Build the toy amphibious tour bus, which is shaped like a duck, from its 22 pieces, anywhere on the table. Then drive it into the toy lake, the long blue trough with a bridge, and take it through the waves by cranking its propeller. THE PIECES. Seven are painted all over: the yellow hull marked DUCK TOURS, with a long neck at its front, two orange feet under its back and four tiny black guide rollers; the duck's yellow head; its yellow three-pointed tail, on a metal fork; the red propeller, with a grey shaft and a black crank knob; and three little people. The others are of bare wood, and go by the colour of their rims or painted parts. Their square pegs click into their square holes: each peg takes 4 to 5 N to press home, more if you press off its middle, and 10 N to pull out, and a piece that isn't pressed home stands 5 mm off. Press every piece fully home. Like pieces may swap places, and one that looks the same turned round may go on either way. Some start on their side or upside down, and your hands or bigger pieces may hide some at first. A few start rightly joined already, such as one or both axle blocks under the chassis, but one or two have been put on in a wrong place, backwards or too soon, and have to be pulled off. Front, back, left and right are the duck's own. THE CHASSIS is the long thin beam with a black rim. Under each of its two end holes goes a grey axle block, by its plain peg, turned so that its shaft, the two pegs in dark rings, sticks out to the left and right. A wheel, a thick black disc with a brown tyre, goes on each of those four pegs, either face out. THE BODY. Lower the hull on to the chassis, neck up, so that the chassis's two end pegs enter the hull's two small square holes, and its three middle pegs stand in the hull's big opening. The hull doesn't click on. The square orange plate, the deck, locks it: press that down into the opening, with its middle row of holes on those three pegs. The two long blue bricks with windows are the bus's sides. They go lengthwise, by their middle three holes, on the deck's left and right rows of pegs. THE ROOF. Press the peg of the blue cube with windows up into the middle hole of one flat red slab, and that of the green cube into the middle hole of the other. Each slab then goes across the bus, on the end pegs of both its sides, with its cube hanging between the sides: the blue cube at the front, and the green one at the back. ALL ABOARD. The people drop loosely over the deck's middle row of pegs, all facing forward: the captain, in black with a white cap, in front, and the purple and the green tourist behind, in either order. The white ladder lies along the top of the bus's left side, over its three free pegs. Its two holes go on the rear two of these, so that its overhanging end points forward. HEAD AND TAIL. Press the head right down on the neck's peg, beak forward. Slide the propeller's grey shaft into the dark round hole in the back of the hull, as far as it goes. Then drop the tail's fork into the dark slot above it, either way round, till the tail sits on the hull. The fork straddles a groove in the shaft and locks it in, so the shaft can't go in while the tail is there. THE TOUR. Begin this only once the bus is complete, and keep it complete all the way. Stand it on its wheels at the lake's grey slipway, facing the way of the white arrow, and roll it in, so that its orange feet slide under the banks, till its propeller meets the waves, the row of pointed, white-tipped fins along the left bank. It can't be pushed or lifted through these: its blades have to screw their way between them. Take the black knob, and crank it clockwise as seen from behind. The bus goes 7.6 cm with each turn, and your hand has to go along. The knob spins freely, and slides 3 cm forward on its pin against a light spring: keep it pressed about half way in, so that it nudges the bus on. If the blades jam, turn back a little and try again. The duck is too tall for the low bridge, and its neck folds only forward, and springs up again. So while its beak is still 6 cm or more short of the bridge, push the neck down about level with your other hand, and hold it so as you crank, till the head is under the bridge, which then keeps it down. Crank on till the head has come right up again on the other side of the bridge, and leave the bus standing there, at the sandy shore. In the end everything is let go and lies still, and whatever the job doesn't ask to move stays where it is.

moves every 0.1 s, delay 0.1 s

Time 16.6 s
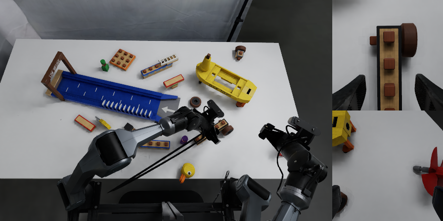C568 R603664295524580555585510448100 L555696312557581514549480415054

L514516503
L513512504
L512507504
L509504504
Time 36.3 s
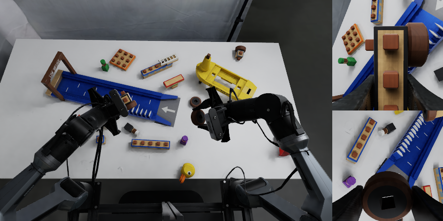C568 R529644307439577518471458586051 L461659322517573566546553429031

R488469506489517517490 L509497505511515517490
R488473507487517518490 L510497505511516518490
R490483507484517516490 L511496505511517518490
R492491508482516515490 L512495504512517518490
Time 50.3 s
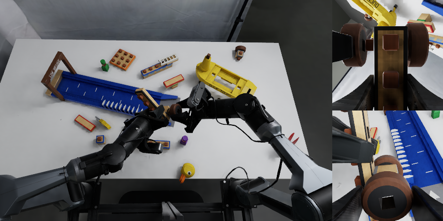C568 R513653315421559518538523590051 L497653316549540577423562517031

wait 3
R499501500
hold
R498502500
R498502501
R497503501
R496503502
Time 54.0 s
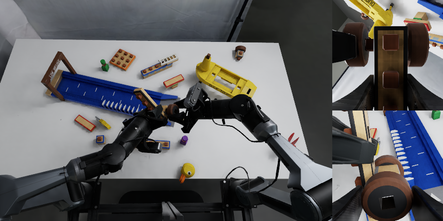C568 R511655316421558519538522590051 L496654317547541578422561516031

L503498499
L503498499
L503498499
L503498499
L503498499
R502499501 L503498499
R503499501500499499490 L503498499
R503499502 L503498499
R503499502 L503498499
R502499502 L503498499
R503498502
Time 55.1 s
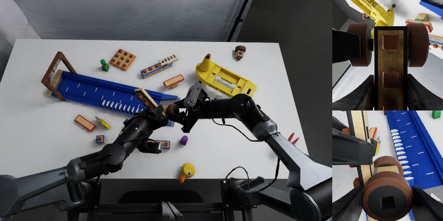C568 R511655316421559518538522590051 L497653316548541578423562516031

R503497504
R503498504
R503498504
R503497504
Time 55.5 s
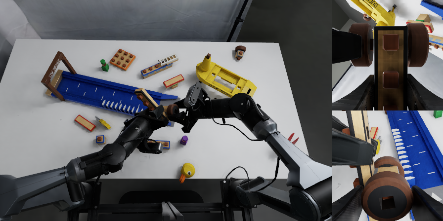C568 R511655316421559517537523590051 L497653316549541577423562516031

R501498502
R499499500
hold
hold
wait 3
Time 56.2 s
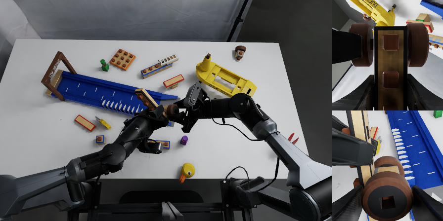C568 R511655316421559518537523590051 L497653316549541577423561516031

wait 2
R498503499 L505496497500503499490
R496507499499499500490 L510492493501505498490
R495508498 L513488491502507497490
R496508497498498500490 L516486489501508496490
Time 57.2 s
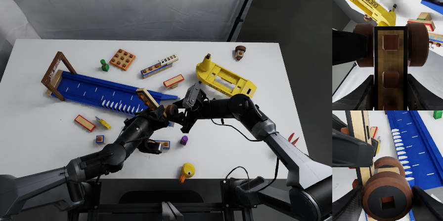C568 R511655316421559518537521591051 L497653316549540577422560519031

R496512497496499499490 L523481483501512493490
R496512496495498499490 L524480482501512493490
R496512496495498499490 L523481482501512493490
R496511496496498499490 L523481483501512493490
R496511496496499499490 L523481483501512493490
R496511496496499499490 L523481482501512493490
R496511496496498499490 L522482483501511493490
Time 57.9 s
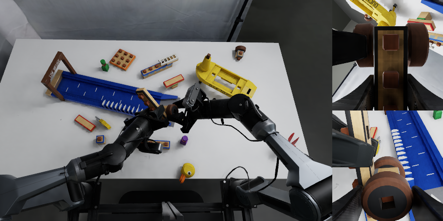C568 R511655316421559518537521590051 L497653316549540577422559519031

R496511496496498499490 L521483484500511494490
R496511496496498499490 L521482484500511494490
R496511496496498499490 L521482484501511494490
R496511496496498499490 L521482484501511494490
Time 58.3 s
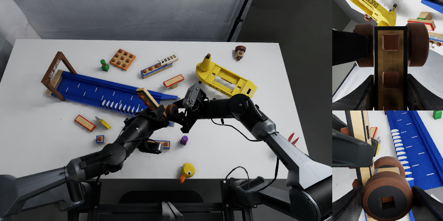C568 R511655316421559518537521590051 L497653316549540577422559519031

R496511496496499499490 L521482484500511493490
R496510496496499499490 L521483484500511494490
R496511496496498499490 L521482484501511494490
R496511496496498499490 L521482484501511494490
R496511496496498499490 L521482484500511493490
R497508497496499500490 L514488489500507495490
R498505498497499500490 L507494494499503496490
R499503498498499500490 L502497498499500497490
R500501499 L498500501498498498490
R500502500499500501515 L498491502498497495490
R499502499499500501515 L498481504498495492490
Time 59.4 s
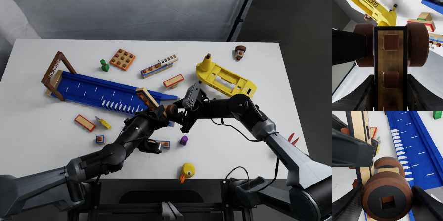C568 R511655316421559519537521590052 L497653316549540577422561518031

R505498499499500500512 L498467505496494486490
R509492500 L495463505494493483490
R509493499 L494470503495494486490
R514491496 L494462503495493483490
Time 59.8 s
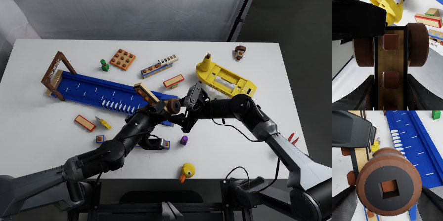C568 R512655316421559519538522590064 L498644318550536579429570513031

R519484495 L492464503493493482490
R517483495 L492477503493494487490
R521479500502502502500 L490475503491493486490
R526476505504505502500 L490472503490493484490
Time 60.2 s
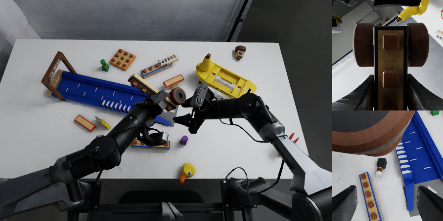C568 R517653315422560518538522590064 L500630317554529579444583508031

R521479505504505502500 L490480503491494488490
R524479510506508501500 L491481501491495487490
R528478515508512501500 L493481500490495486490
R526479515507511501500 L493484500490496488490
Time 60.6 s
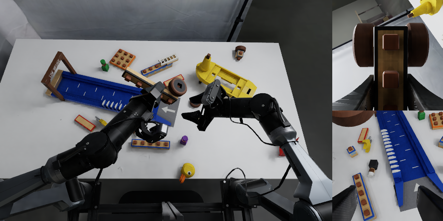C568 R525648317423559526544518588064 L499620318554526580458591499031

R529478516509513500500 L494483499489496487490
R533477518510515500500 L497483498487497486490
R531478517510514500500 L498487499488498488490
R533478516510515500500 L502490498487499489490
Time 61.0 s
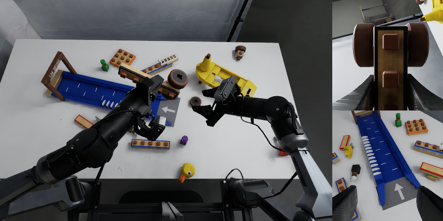C568 R532644321427557539554512583064 L499612317555524580472596490031

R536477515510516499500 L506492498485500489490
R532479513509514499500 L507496498487500491490
R534479511510515499500 L512500497485501491490
R538477510511517499500 L517503497483501491490
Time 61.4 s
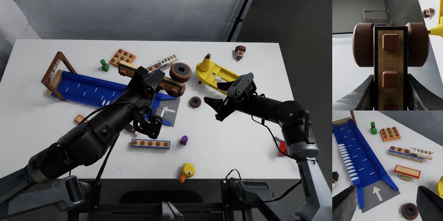C568 R544638325436553556568503574064 L501604315560525576488597478031

R533479508510515499500 L517506498484501493490
R535479506509515499500 L522511497483502493490
R538477505510516498500 L527514497481504494490
R533480504509514498500 L525515497483503495490
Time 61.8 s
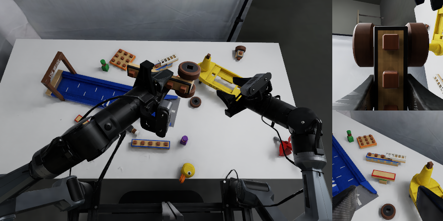C568 R554632328447547571579495562064 L507603314564529571497593464031

R534479501509515497500 L529520497482504496490
R537478499510516497500 L534525497481504497490
R533480498509514497500 L531524497482504498490
R531480497509514498500 L532529497482504499490
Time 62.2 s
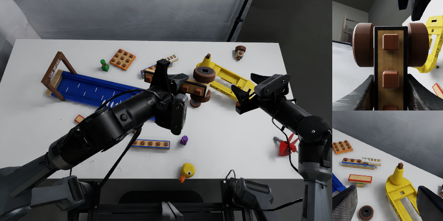C568 R565627328461542582587487548064 L517607312569537562501586448031

R531479496509514497500 L532532497482504500490
R532478494509515497500 L533534498482504501490
R532478493509515497500 L533537498483504502490
R532478491509515496500 L532539497483504502490
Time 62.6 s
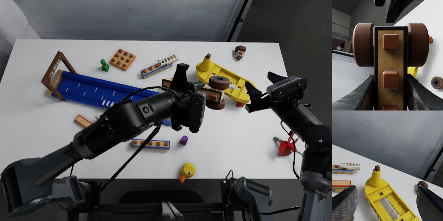C568 R574622326475536590592481533064 L527615311571547552499575434031

R531479490509515496500 L532539497483504502490
R522484492507511497500 L522529498488503502490
R521484491506511497500 L520530498488502502490
R523482489507512497500 L520533498487502503490
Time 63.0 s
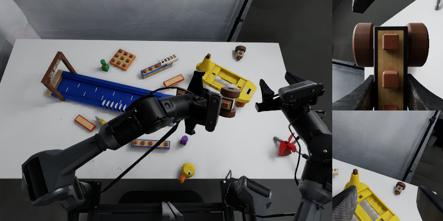C568 R582617324488529595595476519064 L537625310572555542494565424031

R527479486508514496500 L525538498485503503490
R521483489506511497500 L518532498488502503490
R518485489506510497500 L517533498489502503490
R518485489506510497500 L517535497488502503490
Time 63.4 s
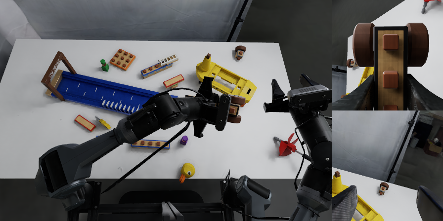C568 R588613321501524597596472506064 L544634309571562533491555417031

R521483487507511497500 L521539496486502503490
R516486490505509497500 L515532497489501502490
R511487492505506497500 L514534497489501503490
R508488492505505498500 L515536497488502503490
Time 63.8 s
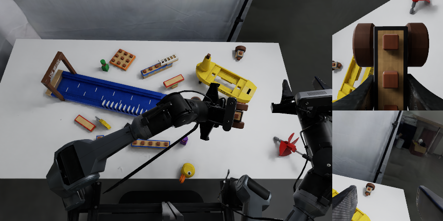C568 R594610318511520597595469496064 L550644308569567526488546412031

R508488491504506498500 L517540496486502503490
R505490493504504499500 L512533497489501503490
R503492495503503499500 L510534497489501503490
R503493497502502499500 L511536496488501503490
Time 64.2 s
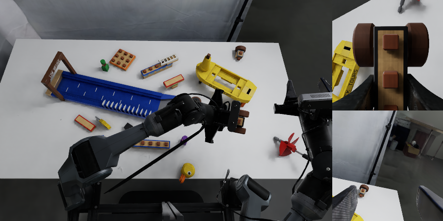C568 R595608315515517597594467491064 L555655307567572517485537408031

R502494498 L514541495487501503490
R502494498 L509533496489501503490
R502494498 L508534496489501503490
R502494498 L508536495488501503490
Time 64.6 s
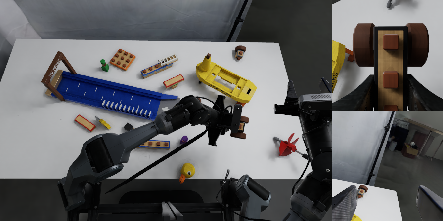C568 R595608315515516597594467491064 L559666305565575509482527405031

R501494498 L510541494487501504490
R501494498 L506533496490501503490
R501494498 L504534495489500504490
R501494498 L505536494489500503490
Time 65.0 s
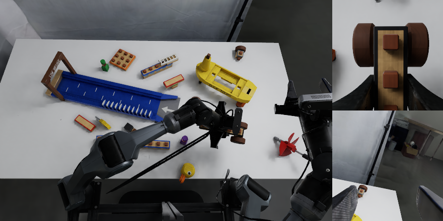C568 R595608315516516597594467491064 L562677304562578501480517403031

R501493498 L505538494488500503490
R501493498 L503532495490500503490
R502493498 L502528496491500502490
R501493498 L500523497492500501490
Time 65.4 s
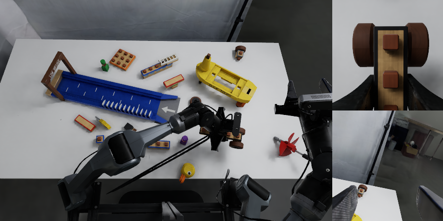C568 R595608315516517597594467490064 L564688302559580494480508402031

R501493498 L500520498493500501490
R501493498 L500518499494499501490
R500493498 L499516499494499500490
R500493499 L499513500495499500490
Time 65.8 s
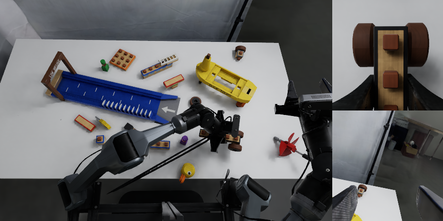C568 R595608315516517597594467490064 L565694301558581490479503402031

R500493499 L499512500496499500490
R501493498 L499513501496498500490
R501493498 L499513502496498499490
R500493498 L498513502496498499490
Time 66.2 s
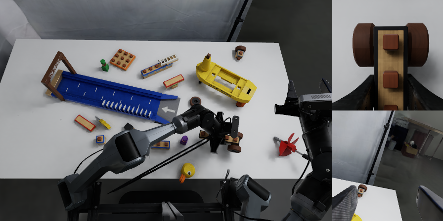C568 R595608315516517597594467490064 L565696300557581489479502402031

R500493498 L497511501497499500490
R500493498 L497509501497499500490
R500493498 L497507502497498500490
R500493499 L497506502497498500490
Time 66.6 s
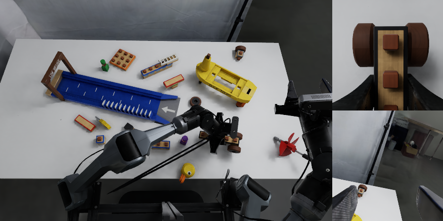C568 R595608315516517597594467490064 L566698300558581488478501402031

R500493498 L497506501497498500490
R501493498 L497506501497498500490
R501493498 L496506501497498500490
R501493498 L496506501497498500490
R500493498 L497505501497499500490
R501493498 L497504501497499500490
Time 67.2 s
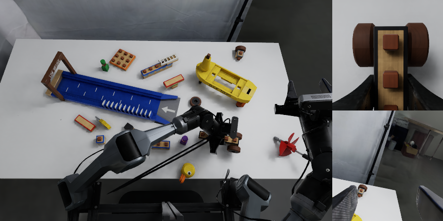C568 R595608315516517597594467490064 L565698300558581489479502402031

R500493498 L497503501497499500490
R500493498 L497503501497499500490
R500493499 L497503501497498500490
R500493499 L497503501497499500490
R500493498 L497503501497499500490
R501493498 L497503501497499500490
R501493498 L497503501497499500490
R500493499 L497503501497499500490
R499493499 L497503501497499500490
R499493499 L497503501497499500490
R501493498 L498503501497499500490
R502493498 L498503500497499500490
R501493498 L498504500
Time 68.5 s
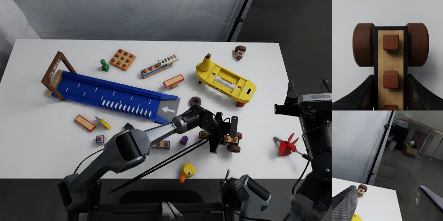C568 R595608315516517597594467490064 L565698301558580488479501402031

R500493498 L498503499
R500493499 L498503499
R500493499 L498503499
R500493498 L498503499
R501493498 L498503499
R500493498 L498503499
R500493499 L497504499
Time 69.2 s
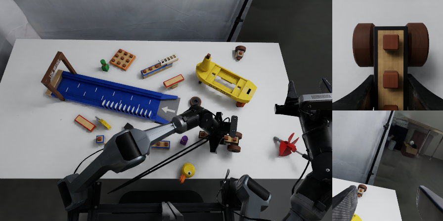C568 R595608315516517597594467490064 L565698301559580488479500402031

R500493499 L498503499
R500493498 L498502500
R500493498
R499493499
